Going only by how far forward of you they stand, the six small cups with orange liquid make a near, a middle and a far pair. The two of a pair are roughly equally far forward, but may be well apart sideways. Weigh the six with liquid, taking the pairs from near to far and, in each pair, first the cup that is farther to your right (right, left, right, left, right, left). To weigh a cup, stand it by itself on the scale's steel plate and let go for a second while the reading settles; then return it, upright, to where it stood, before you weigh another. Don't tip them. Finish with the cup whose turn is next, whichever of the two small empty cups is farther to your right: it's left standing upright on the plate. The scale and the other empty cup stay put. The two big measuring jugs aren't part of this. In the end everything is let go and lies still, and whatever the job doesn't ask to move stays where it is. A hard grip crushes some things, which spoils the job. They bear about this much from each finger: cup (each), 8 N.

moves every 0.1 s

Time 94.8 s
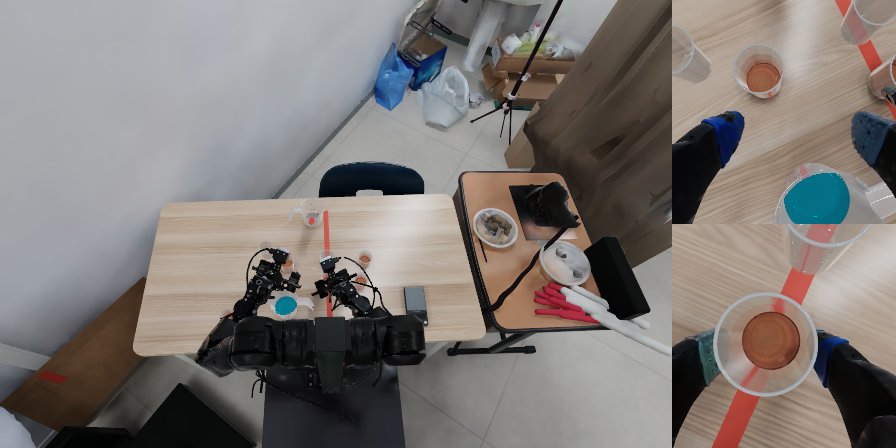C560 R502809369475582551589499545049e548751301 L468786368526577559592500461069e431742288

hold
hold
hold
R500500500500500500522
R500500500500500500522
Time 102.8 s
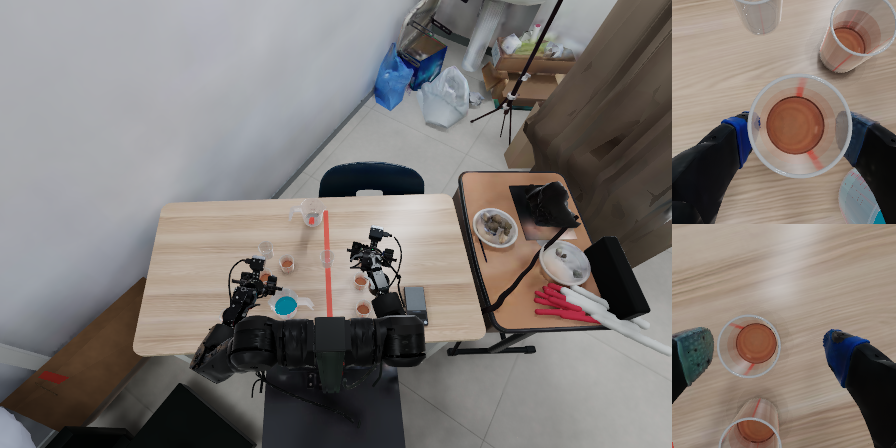C560 R542794389513582556598499478070e549749308 L447799367512576563599498483049e429740284

L456508498500495502500
L471506498500497502500
L472506497499497501500
L468507497500497500500
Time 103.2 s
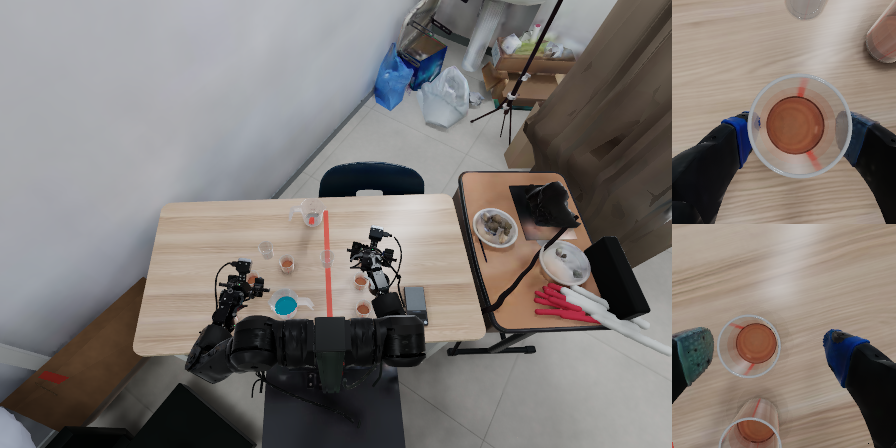C560 R542794389513582556598499478070e549749308 L435802366510577564599498487049e427738284

L456508497500495502500
L470505498500497502500
L474505498500497502500
L475505500
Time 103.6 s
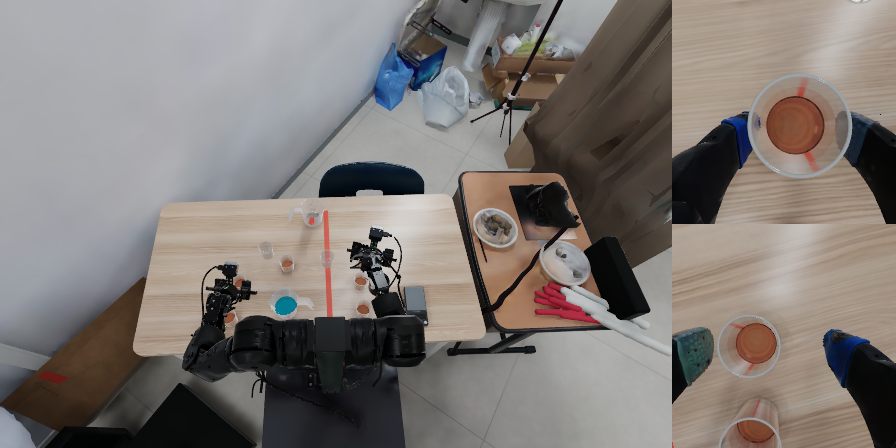C560 R542794389513582556598499478070e549749308 L424805364507577563600499491049e426737284

L472506498500497501500
L476504499
L481503499
L487501500500498501500
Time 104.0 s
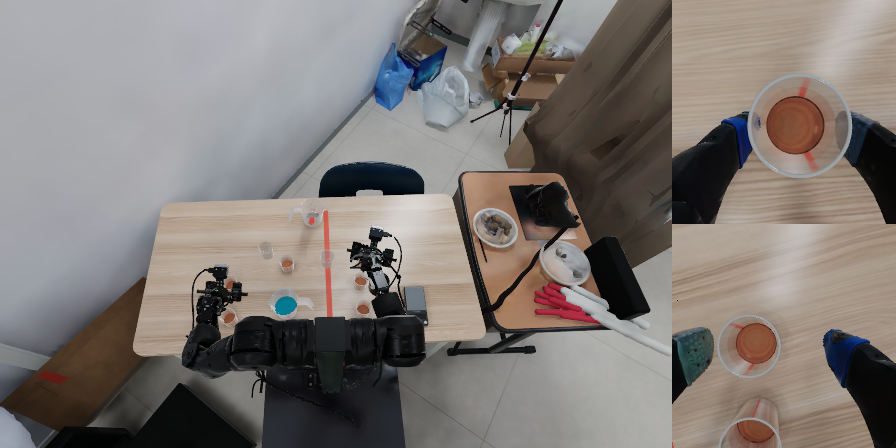C560 R542794389513582556598499478070e549749308 L417807363506577564600498493049e426737286

L490502500
L492504500
L492505499
L493505499
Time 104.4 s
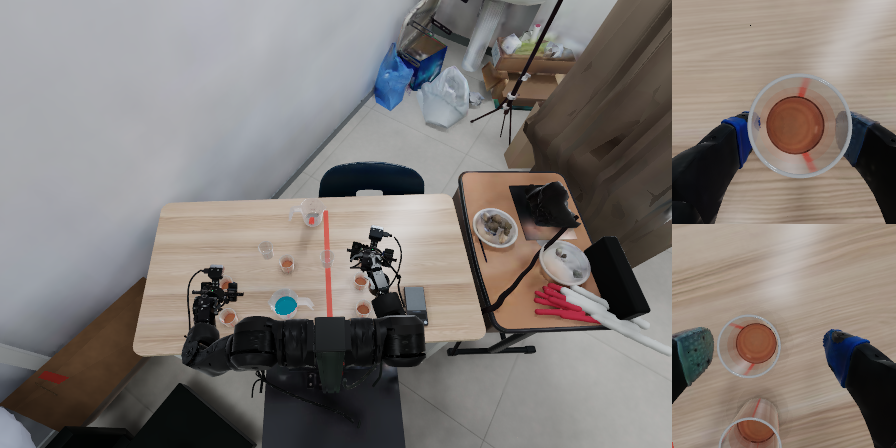C560 R542794389513582556598499478070e549749308 L413808363504577564600499495049e426737287

L495506499
L495506499
L496505499
L498502500
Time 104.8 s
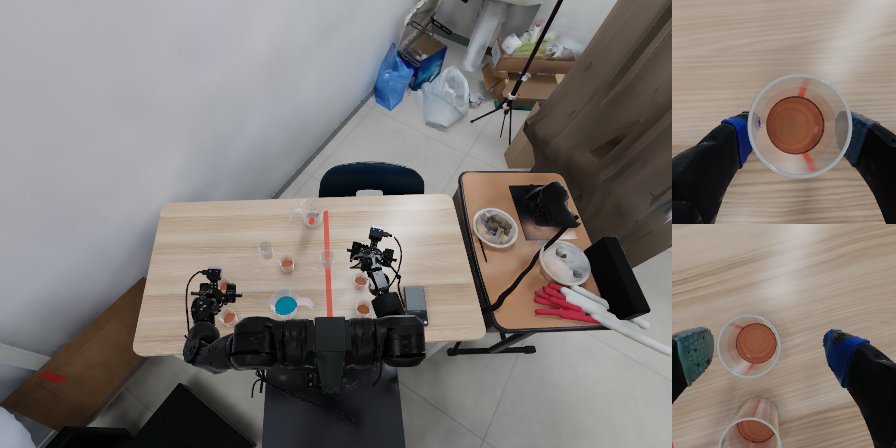C560 R542794389513582556598499478070e549749308 L412810363504576564600499495049e426738289

L499501499
hold
hold
R495504500 L500501499500500501521
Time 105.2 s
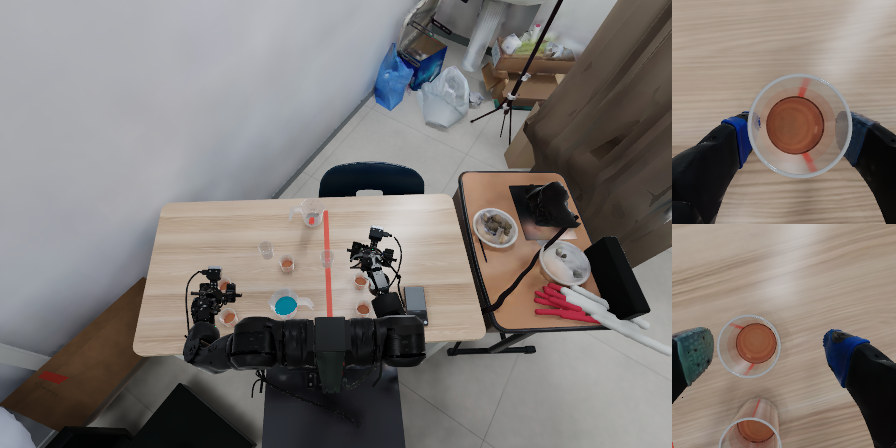C560 R542794389513582556598499478070e548749308 L412810363504576564600499495054e426738289

R491507500 L500501499500500501521
R486514499 L500495497500500500512
R485518500 L499490495
R489513500 L498477493
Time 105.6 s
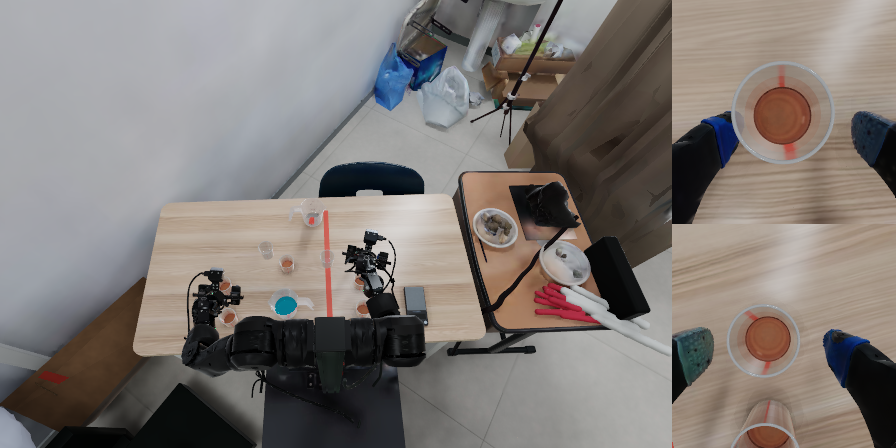C560 R538800389513582555598499478070e545749308 L413808361505577563600498494070e425736286

R496504500 L495464494501500501500
R499498502 L498471496
R499498502 L507476502500503501500
R499498502 L516477505499505501500
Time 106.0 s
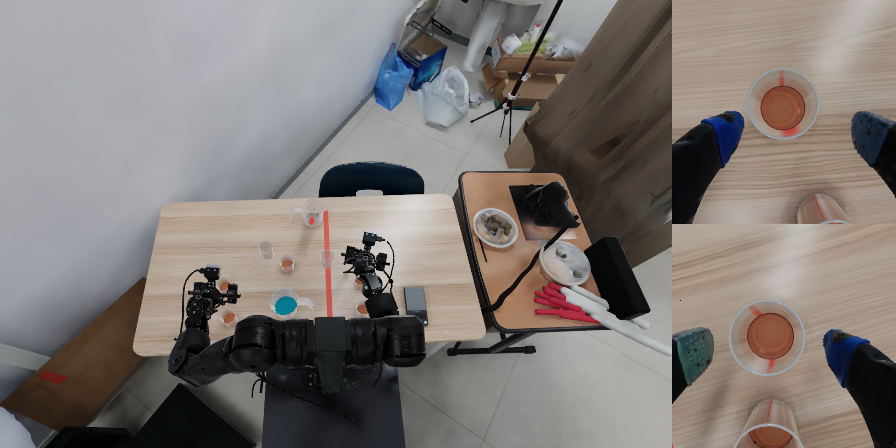C560 R537801389513582555598499478070e544749308 L415798360507578562600499491070e421731281

R499498502 L526481513500507501500
R499498501 L530489517500506501500
L531493518500506500500
L534498516499506499500
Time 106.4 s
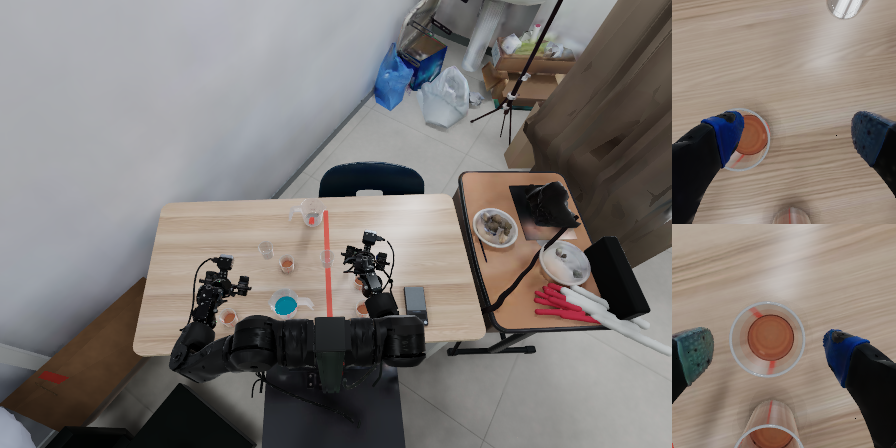C560 R537800389514582555598499478070e544749308 L425794366511579561599500483070e421732284

L533498517499506500500
L535498518500506500500
L521498512500503500500
L521499512500503500500
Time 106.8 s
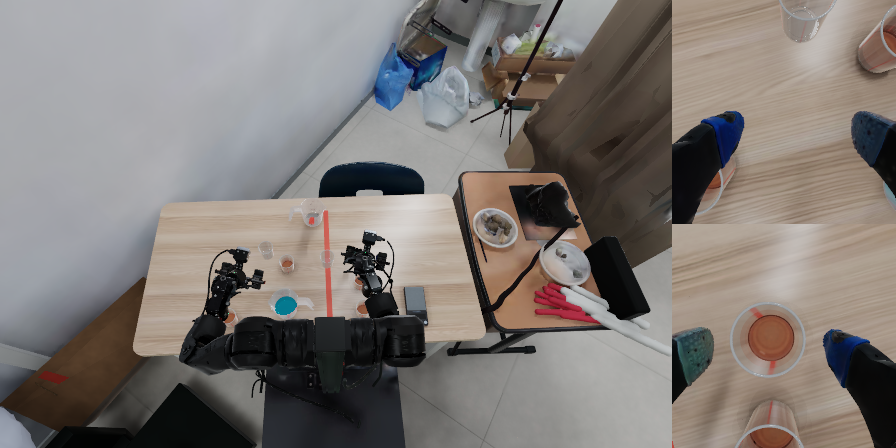C560 R537800389514582556598499478070e544749308 L436794371515580559597499476070e425736289

L526500515499504501500
L535499518499506500500
L521499511500503500500
L519500511500503500500
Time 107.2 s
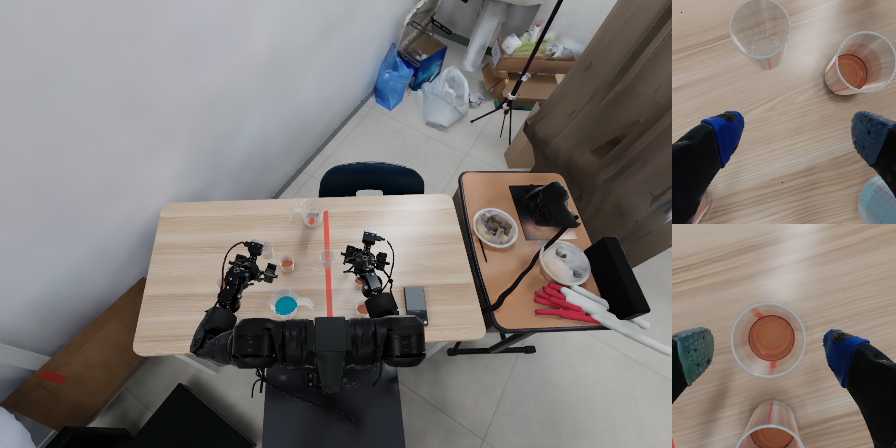C560 R537800389514582556598499478070e544749308 L447794377519580556595499469070e429739295

L521501511499503501500
L525499513500504500500
L519499511500503500500
L511501507
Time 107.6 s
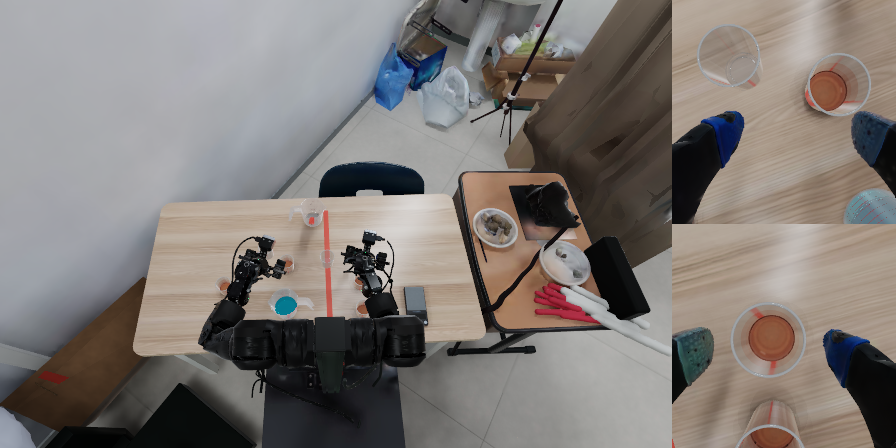C560 R537800389513582556598499478070e544749308 L455794381521581555594500465070e432741300

L510500506499501500500
L509500505499502500500
L508499506
L507500504
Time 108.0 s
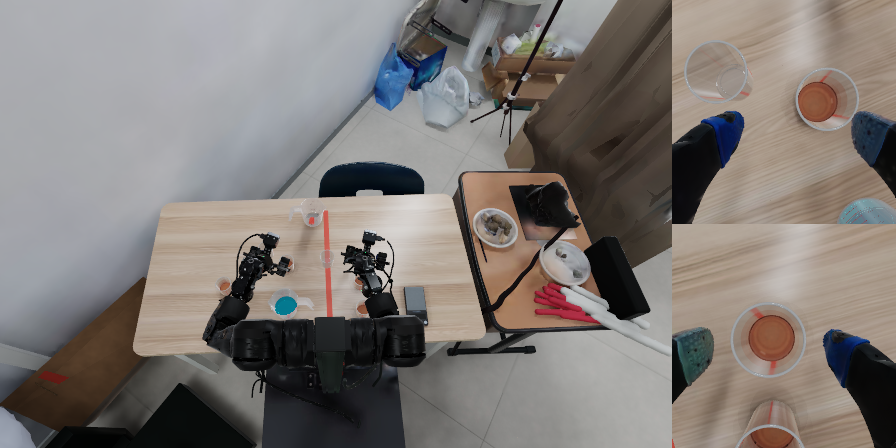C560 R537800389513582556598499478070e544749308 L458795383522581554593499463070e434742302

L507501504500501501500
L507500504
L506499504500501500500
L505500503
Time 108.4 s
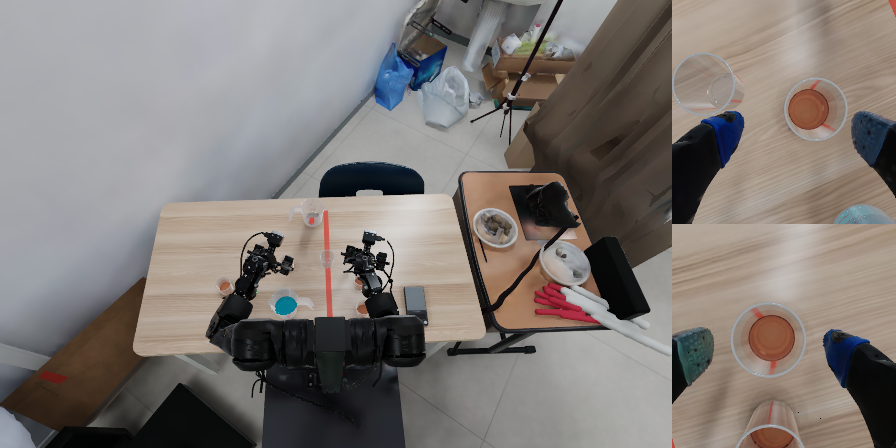C560 R537800389513582556598499478070e544749308 L461795384523582553592500462070e435742304

L501500502
hold
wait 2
R499508501
R499517501
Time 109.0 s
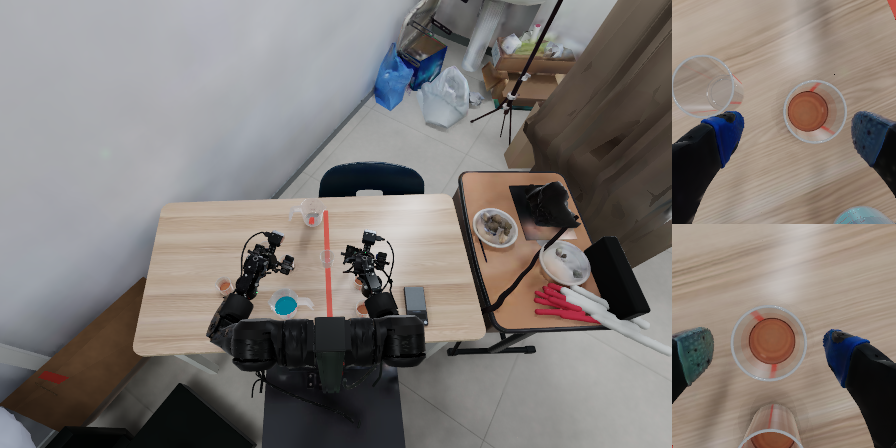C560 R537802390514581556598499478070e544749309 L461795384523582553592499462070e436742304

R499521499
R500520498
R500515500500501500488
R500511500500501501488
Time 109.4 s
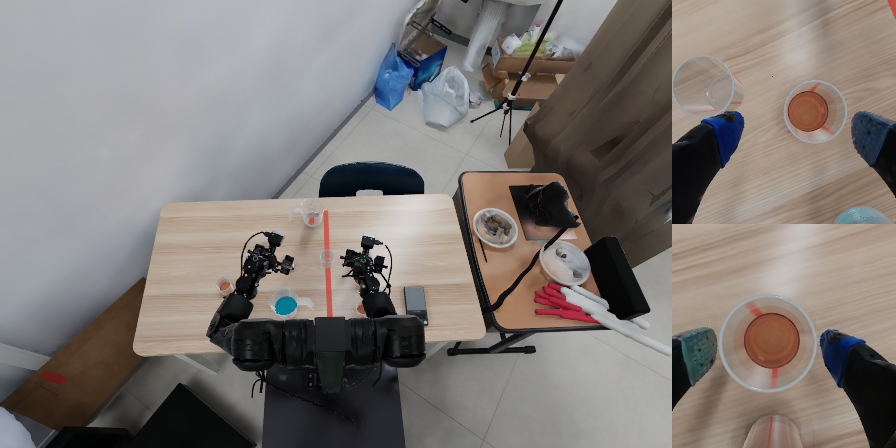C560 R536808389514582556597499478063e542749310 L461795384523582553592499462070e436742304

R500506500499500501482
R501502500499500500488
R500500500500500500493
hold
